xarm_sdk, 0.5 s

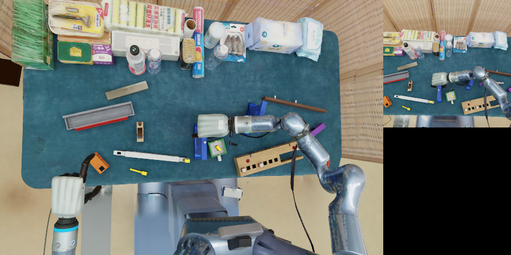R 350 34 118, -50 3 -86, 1 100 4, 34, tips -18 95 118, -36 122 141, -40 78 98, -55 78 85, -68 79 71. L 247 395 232, 43 -51 -74, 88 6 47, 105, tips -2 68 143, 10 159 146, 17 79 86, 33 80 75, 51 81 70. Camera 352 246 948, 4 -20 -98, -1 -98 20
right.set_servo_cartesian([350.2, 33.8, 117.5, 177.5, -30.2, -179.0])
right.set_gripper_position(279)
right.move_thumb(-18.5, 95.2, 118.5)
right.move_index(-35.8, 122.3, 140.9)
right.move_middle(-39.7, 78.3, 98.5)
right.move_ring(-54.5, 77.6, 84.5)
right.move_little(-68.3, 79.2, 70.7)
left.set_servo_cartesian([246.7, 395.2, 231.8, 147.7, 28.6, 77.2])
left.set_gripper_position(850)
left.move_thumb(-1.8, 68.1, 143.0)
left.move_index(10.4, 159.0, 146.3)
left.move_middle(16.7, 79.3, 86.4)
left.move_ring(32.8, 80.2, 75.2)
left.move_little(51.2, 80.7, 70.4)

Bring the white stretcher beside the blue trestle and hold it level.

right.set_servo_cartesian([361.6, 30.7, 147.5, 176.1, -31.5, -181.1])
right.set_gripper_position(341)
right.move_thumb(-18.3, 95.5, 117.9)
right.move_index(-35.8, 121.7, 140.8)
left.set_servo_cartesian([254.3, 375.7, 200.3, 154.8, 26.0, 78.8])
left.set_gripper_position(348)
left.move_thumb(-4.2, 90.6, 127.5)
left.move_index(12.1, 131.3, 148.7)
